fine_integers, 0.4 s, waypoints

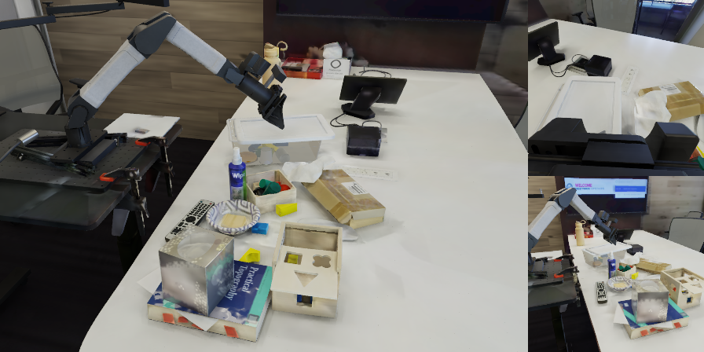R 539 285 174, 75 24 -62, 30 -95 -1, 42. Camera 704 -1005 726, -14 85 -50, 99 16 0
53881,28497,17405,-26743,-3963,-12944,4199

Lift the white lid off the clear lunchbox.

53206,28076,14494,-26812,-4189,-13057,4122
